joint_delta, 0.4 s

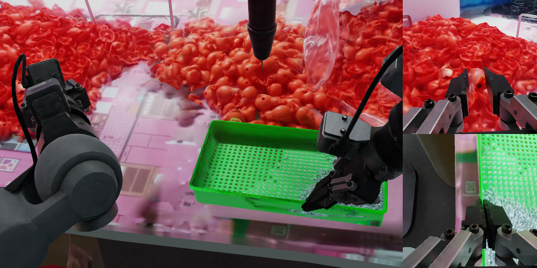R joints -120 -43 57 91 67 7 -47, 471 -170 46, 3 58 -81, 100 1 4, 5. L joints 40 -74 9 -97 -42 12 -78, 622 238 61, 79 54 -29, 58 -81 8, 17. Camera -83 -221 708, 68 22 -70, 24 -97 -7

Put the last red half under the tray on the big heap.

R507522488541459513561495 L502477468560529470527483
